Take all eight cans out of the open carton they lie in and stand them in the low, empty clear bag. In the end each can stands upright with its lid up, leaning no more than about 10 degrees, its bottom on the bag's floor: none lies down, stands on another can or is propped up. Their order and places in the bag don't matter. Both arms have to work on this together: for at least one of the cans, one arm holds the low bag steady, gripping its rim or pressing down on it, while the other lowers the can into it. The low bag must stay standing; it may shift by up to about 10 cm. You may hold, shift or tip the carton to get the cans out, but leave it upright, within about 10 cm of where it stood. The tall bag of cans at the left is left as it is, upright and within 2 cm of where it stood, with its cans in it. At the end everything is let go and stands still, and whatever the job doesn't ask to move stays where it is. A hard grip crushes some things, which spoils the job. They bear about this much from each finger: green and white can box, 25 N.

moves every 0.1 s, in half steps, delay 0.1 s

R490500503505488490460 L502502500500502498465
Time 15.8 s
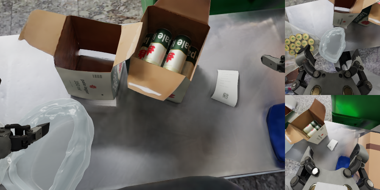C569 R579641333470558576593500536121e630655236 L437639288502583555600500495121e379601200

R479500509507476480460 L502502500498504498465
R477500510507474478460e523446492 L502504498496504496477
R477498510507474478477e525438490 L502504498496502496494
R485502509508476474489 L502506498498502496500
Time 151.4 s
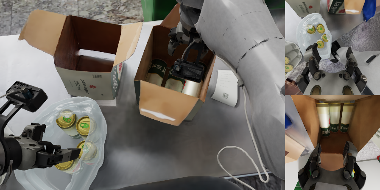C569 R531673345501600500404500529073e553591272 L458648279546584529586466462086e398573191

R526566506497500492500
R516570501495498488500
R512572499495500484500
R508572495495500484500
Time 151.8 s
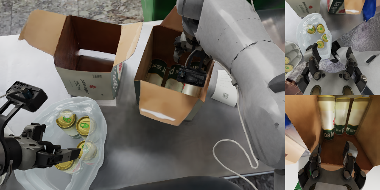C569 R536685346507600498405508529073e552597276 L458648279546584529586466462086e398573191

R508570495495498484500e485552519
R506564496495498486500
R498558494497500492500
R498546496
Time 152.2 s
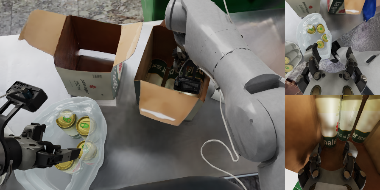C569 R538698346518598494406519528073e549607279 L458648279546584529586466462086e398573191

R496536498
R486522503
R478512504
R472508506
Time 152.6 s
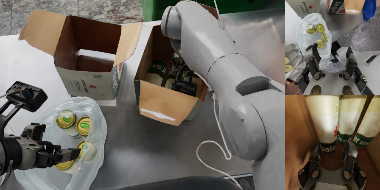C569 R537704346519598494406520529073e548612280 L458648279546584529586466462086e398573191

R470508504
R482512501500498506500
R494514500503498510500
R506516496505502514500
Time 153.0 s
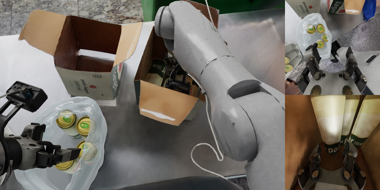C569 R533707347516599496405517528073e548614281 L458648279546584529586466462086e398573191

R509516493503502518500
R506520494503500516500
R502524498503500512500
R496520496501500510500
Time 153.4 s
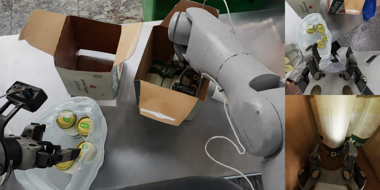C569 R534711347505600499404505528073e554611281 L458648279546584529586466462086e398573191

R496516498501502508500
R498510498
R498506498
R496504498500500500473
